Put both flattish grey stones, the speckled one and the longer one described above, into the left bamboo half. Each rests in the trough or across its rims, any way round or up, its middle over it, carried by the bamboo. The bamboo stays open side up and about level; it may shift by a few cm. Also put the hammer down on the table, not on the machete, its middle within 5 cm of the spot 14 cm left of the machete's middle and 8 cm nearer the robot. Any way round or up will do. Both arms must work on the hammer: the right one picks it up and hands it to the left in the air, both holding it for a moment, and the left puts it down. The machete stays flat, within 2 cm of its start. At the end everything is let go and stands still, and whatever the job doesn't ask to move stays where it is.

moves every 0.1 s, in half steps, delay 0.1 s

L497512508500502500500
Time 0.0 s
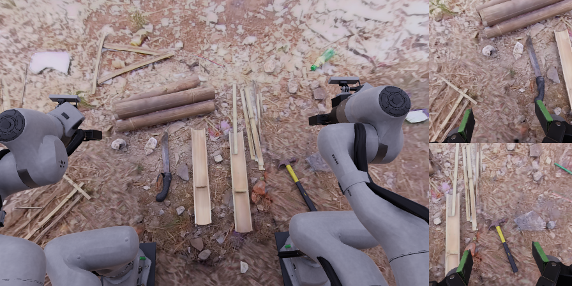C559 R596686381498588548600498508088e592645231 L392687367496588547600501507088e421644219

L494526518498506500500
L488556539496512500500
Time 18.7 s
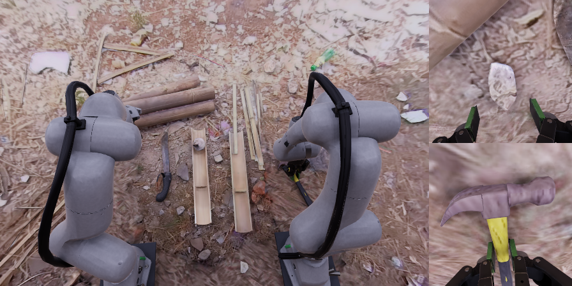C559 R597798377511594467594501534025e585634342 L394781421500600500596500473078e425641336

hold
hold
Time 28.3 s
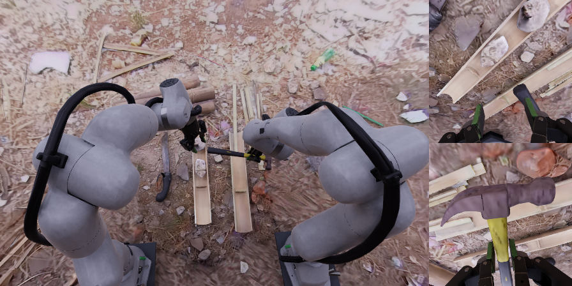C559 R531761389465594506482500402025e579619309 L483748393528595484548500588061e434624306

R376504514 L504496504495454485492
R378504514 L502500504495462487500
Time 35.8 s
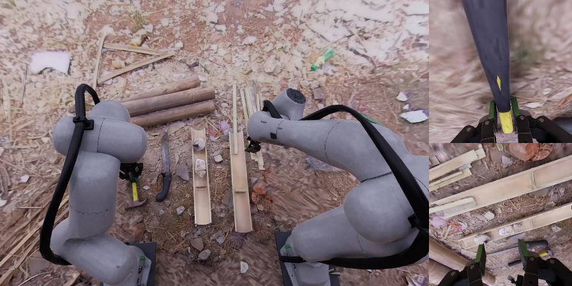C559 R535738389466594506481500402052e589617289 L401797373510591459597501525025e429642336

L500506498500500498527
L500504500500500500527
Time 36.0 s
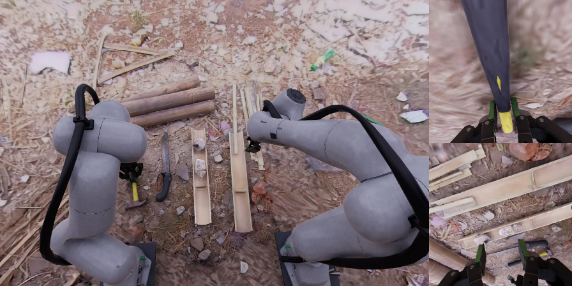C559 R535738389466594506481500402052e589617289 L401797373511591459597500525033e429642337

L500504500500500500519
L500504500500500500510
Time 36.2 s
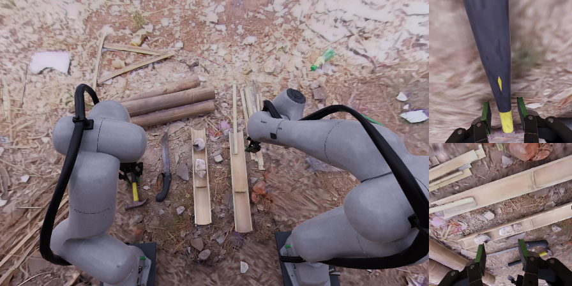C559 R535738389466594506481500402052e589617289 L401797373511591459597500525052e429642337

L500504498
hold
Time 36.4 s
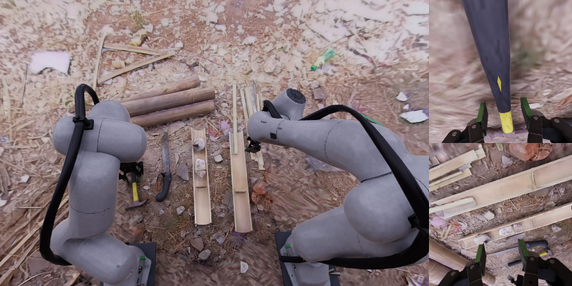C559 R535738389466594506481500402052e589617289 L401797372511591459597500525052e429642337

hold
hold
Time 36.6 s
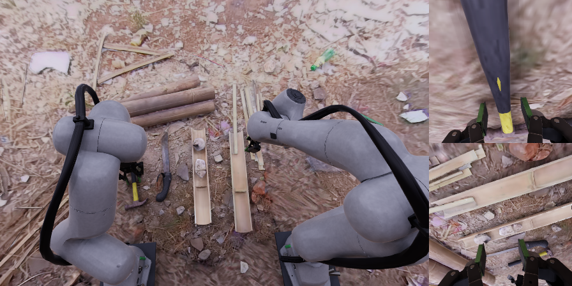C559 R535738389466594506481500402052e589617289 L401797373511591459597500525052e429642337

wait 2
L498492504
L497482508
L497458514
L496438516
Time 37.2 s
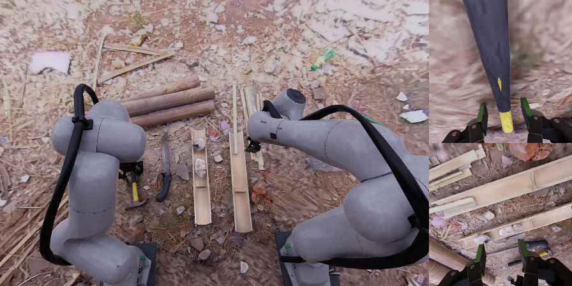C559 R535738389466594506481500402052e589617289 L400794374511591460597499525052e428640335

L494412516
L495398512
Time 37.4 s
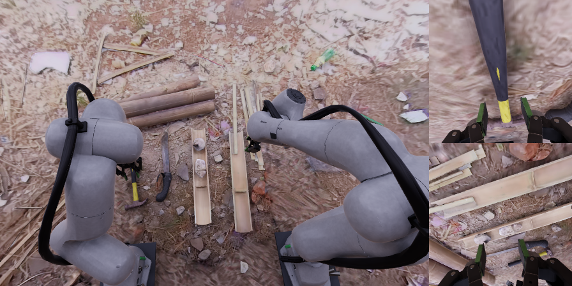C559 R535738389466594506481500402052e589617289 L400786376511591460597499525052e426636331

L498398504
L498410498
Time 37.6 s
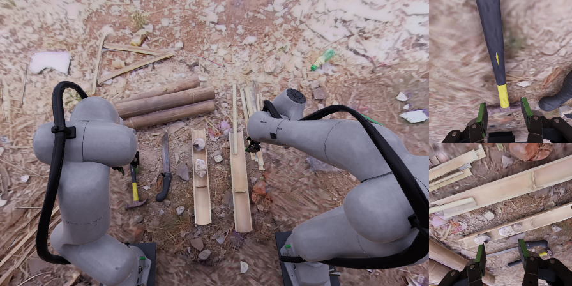C559 R535738389466594506481500402052e589617289 L400778378511591460597499525052e425633326

L499442494
L498460496
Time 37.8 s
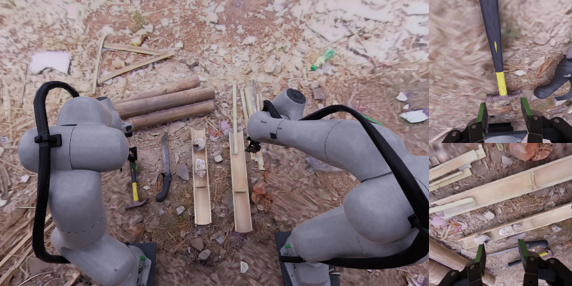C559 R535738389466594506481500402052e589617289 L400769378511591460597499525052e422629321

L498484496
L498494498
